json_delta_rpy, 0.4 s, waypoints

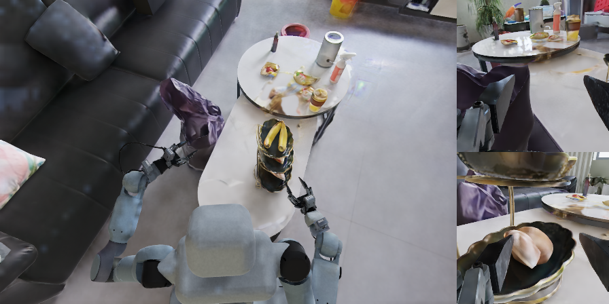R 341 -318 139, 95 29 -4, 30 -95 9, 64. L 528 138 185, 60 -80 -8, -80 -60 -7, 65. Camera -83 -26 1213, 48 -1 -87, -5 -100 -2

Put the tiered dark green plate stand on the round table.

{"right": {"position": {"x": -25.5, "y": 87.4, "z": 5.9}, "rotation": {"roll": 0.4, "pitch": -7.3, "yaw": -2.3}, "grip": 0.49}, "left": {"position": {"x": 15.7, "y": -144.2, "z": 56.5}, "rotation": {"roll": -0.5, "pitch": -6.8, "yaw": -22.6}, "grip": 0.45}}
